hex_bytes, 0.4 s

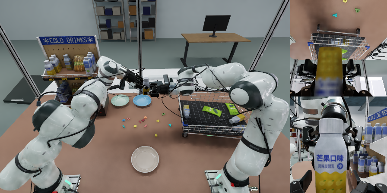R -9 584 835, -100 0 -3, -3 0 100, 79. L 7 551 836, 82 57 4, -4 -2 100, 46. Camera 996, 0 61 79, 100 0 0

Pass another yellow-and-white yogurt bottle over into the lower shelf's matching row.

7EB7F94A97F37F27F31A99F681658F7C28367A4EF0
